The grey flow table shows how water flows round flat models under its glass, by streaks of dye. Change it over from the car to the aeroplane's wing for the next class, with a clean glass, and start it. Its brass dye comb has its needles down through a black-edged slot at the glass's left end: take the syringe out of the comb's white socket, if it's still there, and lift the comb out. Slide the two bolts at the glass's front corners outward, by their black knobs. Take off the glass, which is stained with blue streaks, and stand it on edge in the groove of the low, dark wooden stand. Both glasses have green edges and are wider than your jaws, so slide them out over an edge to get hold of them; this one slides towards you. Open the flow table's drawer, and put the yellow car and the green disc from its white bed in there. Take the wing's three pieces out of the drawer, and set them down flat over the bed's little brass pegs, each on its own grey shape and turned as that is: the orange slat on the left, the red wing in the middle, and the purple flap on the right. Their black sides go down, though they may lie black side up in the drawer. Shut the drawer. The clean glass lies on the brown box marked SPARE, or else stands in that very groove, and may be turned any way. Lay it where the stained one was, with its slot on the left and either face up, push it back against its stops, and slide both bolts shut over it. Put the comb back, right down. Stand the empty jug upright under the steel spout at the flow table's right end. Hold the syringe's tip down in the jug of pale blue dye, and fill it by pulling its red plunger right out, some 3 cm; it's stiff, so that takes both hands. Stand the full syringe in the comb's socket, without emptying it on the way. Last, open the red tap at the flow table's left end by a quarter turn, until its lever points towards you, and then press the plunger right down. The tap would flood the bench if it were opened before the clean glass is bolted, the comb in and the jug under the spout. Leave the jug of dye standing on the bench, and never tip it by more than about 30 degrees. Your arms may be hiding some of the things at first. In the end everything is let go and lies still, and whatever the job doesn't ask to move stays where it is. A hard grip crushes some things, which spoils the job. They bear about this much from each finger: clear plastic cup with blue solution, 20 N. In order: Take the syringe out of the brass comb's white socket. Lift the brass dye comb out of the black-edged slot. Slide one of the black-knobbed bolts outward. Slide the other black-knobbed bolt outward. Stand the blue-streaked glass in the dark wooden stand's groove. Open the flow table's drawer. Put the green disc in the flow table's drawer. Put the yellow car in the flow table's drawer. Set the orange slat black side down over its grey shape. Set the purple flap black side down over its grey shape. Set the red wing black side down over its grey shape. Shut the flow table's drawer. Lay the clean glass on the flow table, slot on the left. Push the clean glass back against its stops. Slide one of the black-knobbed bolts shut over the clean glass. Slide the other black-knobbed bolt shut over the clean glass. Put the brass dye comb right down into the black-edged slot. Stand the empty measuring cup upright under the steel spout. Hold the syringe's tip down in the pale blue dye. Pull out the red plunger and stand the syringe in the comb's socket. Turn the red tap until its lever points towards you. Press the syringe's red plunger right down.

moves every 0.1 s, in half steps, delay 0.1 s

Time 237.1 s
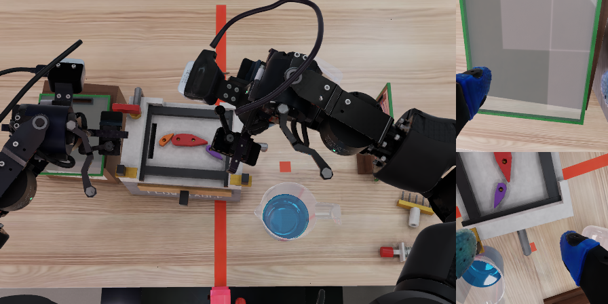C573 R504673310472594517533493594060e566629276 L445688312489594532599513498080e421641251

L508490508
L506492506
L504494506
L504494504
L502496502
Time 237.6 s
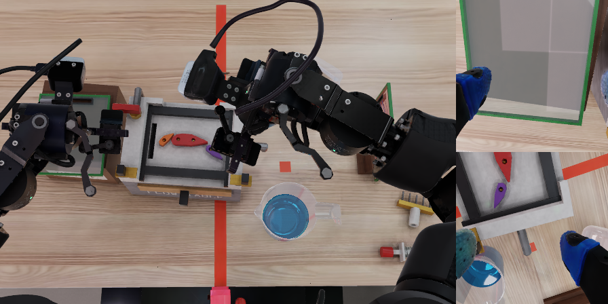C573 R504673310472594517533493594060e566629276 L445688313489594533599512498080e421641251

hold
hold
hold
L502510504
L504522508
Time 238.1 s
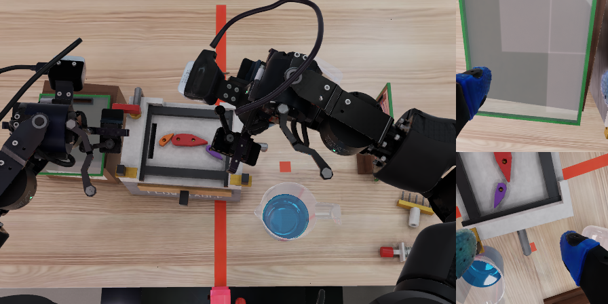C573 R504673310472594517533493594060e566629276 L446688313490593534599512498080e421641251

L504526506
L504526502
L502528500
L500536496
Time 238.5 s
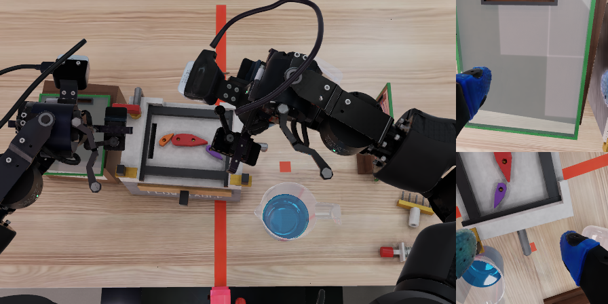C573 R504673310472594517533493594060e566629276 L447691315490593535599512498080e423643251

L492526492
L484514493
L478506495
L470504497
